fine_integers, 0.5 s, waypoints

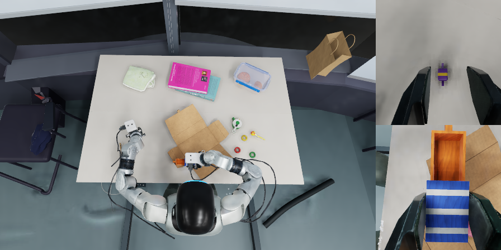R 211 22 73, -4 67 -74, 100 2 -4, 36. L 381 310 56, 63 27 -73, 40 -91 1, 35. Camera 57 32 1079, 33 -1 -94, 2 -100 1
21093,2222,7262,-17746,-17818,-6470,3583,38120,30954,5634,-27328,-5829,-10838,3465

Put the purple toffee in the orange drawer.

21094,2219,7261,-17757,-17819,-6479,3138,38243,31101,5242,-27239,-5690,-10942,3576
